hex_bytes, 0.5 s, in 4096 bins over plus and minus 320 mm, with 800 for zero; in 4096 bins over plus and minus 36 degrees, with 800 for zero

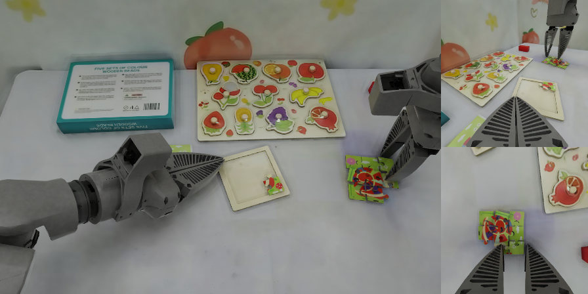R 325 567 334, 1 100 -3, 9 3 99, 44. L 9 564 327, 72 47 51, 57 1 -82, 0. Camera 584, 2 84 54, 100 -3 0

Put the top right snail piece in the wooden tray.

80E7FF805806821800B8D800800800800800800FFF
